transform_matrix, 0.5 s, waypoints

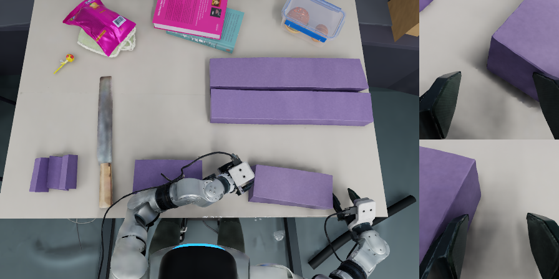R 193 -427 41, 86 18 -47, 20 -98 -1, 48. L 246 -132 54, 39 -68 -62, -87 -50 0, 61. Camera 151 7 854, 24 -4 -97, 2 -100 4
right matrix: 0.464 0.197 0.864 0.193 0.082 -0.980 0.179 -0.427 0.882 -0.012 -0.471 0.041; gripper: 0.048
left matrix: 0.311 -0.869 0.386 0.246 -0.538 -0.495 -0.682 -0.132 0.783 0.004 -0.621 0.054; gripper: 0.061

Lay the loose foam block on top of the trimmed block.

right matrix: 0.452 0.198 0.870 0.194 0.081 -0.980 0.180 -0.422 0.888 -0.011 -0.459 0.044
left matrix: 0.311 -0.874 0.374 0.244 -0.546 -0.486 -0.683 -0.138 0.778 0.008 -0.628 0.052; gripper: 0.062
